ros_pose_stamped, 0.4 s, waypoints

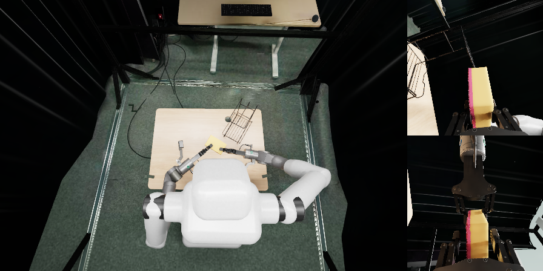R 314 -32 246, 15 98 13, -23 -9 97, 47. L 331 29 257, 64 -77 7, -23 -10 97, 28. Camera 1 48 1345, 34 2 -94, 1 -100 -1
right_pose: {position: {x: 0.3139, y: -0.0320, z: 0.2459}, orientation: {x: -0.023, y: 0.661, z: 0.737, w: 0.137}}
right_gripper: {position: 0.0470}
left_pose: {position: {x: 0.3311, y: 0.0286, z: 0.2574}, orientation: {x: 0.664, y: 0.153, z: 0.331, w: 0.653}}
left_gripper: {position: 0.0276}

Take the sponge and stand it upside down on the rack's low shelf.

right_pose: {position: {x: 0.3089, y: -0.0742, z: 0.2481}, orientation: {x: -0.024, y: 0.661, z: 0.738, w: 0.137}}
right_gripper: {position: 0.0506}
left_pose: {position: {x: 0.3312, y: 0.0289, z: 0.2569}, orientation: {x: 0.665, y: 0.150, z: 0.331, w: 0.652}}
left_gripper: {position: 0.0193}
